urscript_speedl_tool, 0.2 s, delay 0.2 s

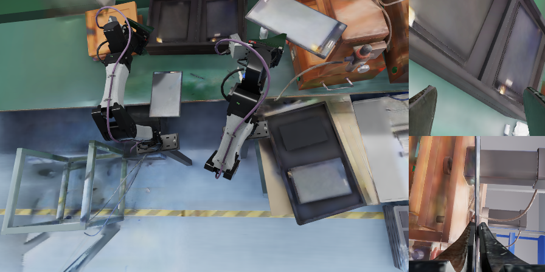R 138 662 454, 31 15 94, 12 -99 12, 3. L -363 848 647, 13 48 87, 61 -73 31, 68. Camera 1281, -14 96 23, 99 14 0

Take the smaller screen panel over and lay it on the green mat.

speedl(in_tool([0.060, -0.047, 0.126, -0.09, 0.39, -0.08]), a=5) # right
rq_move(255) # right
speedl(in_tool([-0.033, 0.014, 0.009, -0.18, 0.01, -0.22]), a=5) # left
rq_move(68) # left
